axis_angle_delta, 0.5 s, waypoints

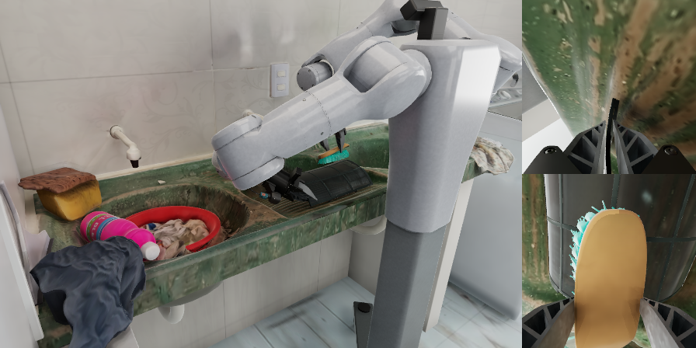R 350 -61 91, -23 -20 -95, 95 16 -27, 47. L 224 138 22, -49 -74 -46, 60 10 -79, 6. Camera -433 753 454, 77 -51 -38, -55 -83 0

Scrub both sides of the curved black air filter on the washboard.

right position: -0.4 -0.1 -0.8; rotation: -0.41 0.85 -0.34 0.4; gripper: 1.2
left position: 0.0 0.0 0.0; gripper: 0.0
